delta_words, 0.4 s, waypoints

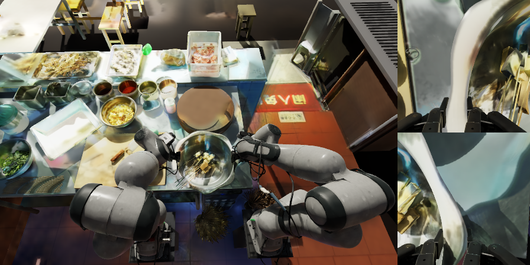R 207 1105 448, -35 94 -4, 94 34 -3, 35. L -137 1109 454, 34 94 4, 94 -34 -2, 29. Camera 1249, 0 87 50, 100 0 0

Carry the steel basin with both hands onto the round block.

R right 4 up 86 away 127 tipaway 0 close 35 L right 4 up 83 away 128 tipaway 0 close 29
